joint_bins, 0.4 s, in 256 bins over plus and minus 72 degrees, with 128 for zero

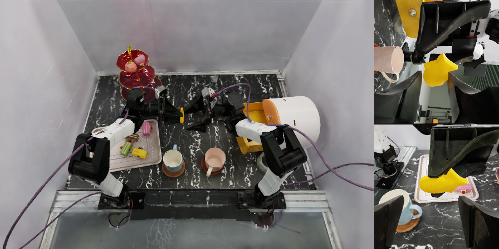R joints 26 97 52 56 -72 14, 284 10 231, -13 99 5, 99 14 -7, 79. L joints -15 92 53 27 69 -81, 293 43 238, 8 -99 -8, 3 -8 100, 35. Camera -168 -4 953, 51 2 -86, 0 -100 -2

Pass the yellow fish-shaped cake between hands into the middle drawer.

132 130 131 124 132 126 214 128 128 128 128 128 128 0
